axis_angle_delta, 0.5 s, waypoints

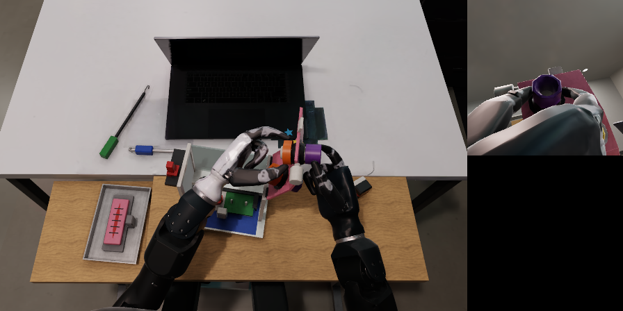R 452 -129 295, 26 63 73, 96 -10 -25, 33, tips 10 90 163, 11 145 178, -5 101 117, -19 108 113, -38 117 110. L 458 -76 284, -8 -97 21, 88 3 48, 40, tips 10 99 159, 11 161 162, 26 112 111, 34 109 111, 57 108 108. Camera 133 -19 880, 47 4 -88, 9 -100 0

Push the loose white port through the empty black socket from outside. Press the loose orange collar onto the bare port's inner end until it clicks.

right position: 0.0 0.4 -0.2; rotation: -0.20 0.64 0.74 1.0; gripper: 5.2; thumb: 0.0 -0.2 0.1; index: 0.1 0.6 0.0; ring: 0.0 0.0 0.0
left position: -0.1 -0.5 0.1; rotation: 0.36 -0.27 -0.89 0.4; gripper: 5.8; thumb: 0.0 -0.2 0.0; index: 0.0 0.5 0.0
